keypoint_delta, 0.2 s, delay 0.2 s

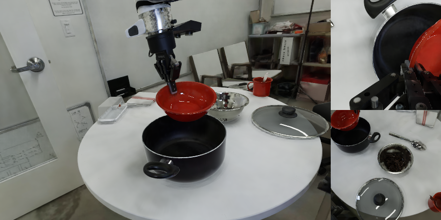R -2 185 539, 12 99 -7, 48 -11 -87, 5. Camera 400, -5 42 91, 99 12 0

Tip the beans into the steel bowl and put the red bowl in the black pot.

R494514491491500483487500494
